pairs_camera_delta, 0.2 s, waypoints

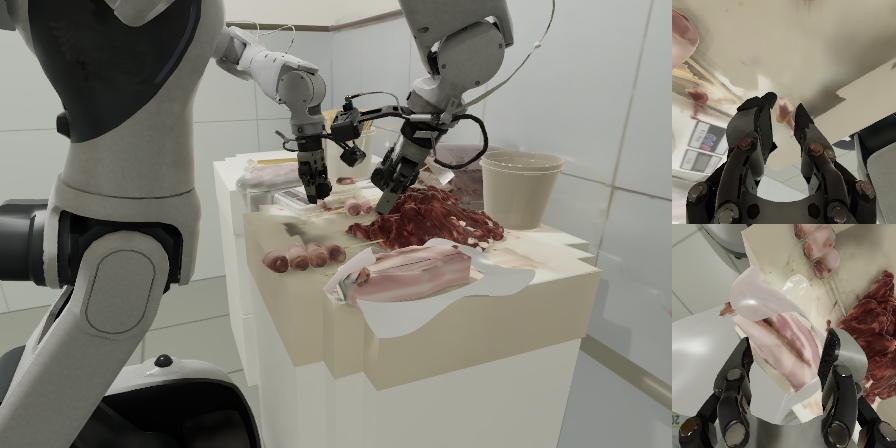R 74 -41 670, -39 74 55, 14 -54 83, 67. L -48 -62 1000, 10 95 31, -36 32 -87, 16. Camera 355, 0 -94 -34

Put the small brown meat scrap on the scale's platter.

R: position x=+0 y=-1 z=+1 rotation rx=+0.0 ry=-0.2 rz=+0.0 grip=+1 | L: position x=+10 y=-14 z=+38 rotation rx=+0.3 ry=-0.8 rz=-0.5 grip=-15
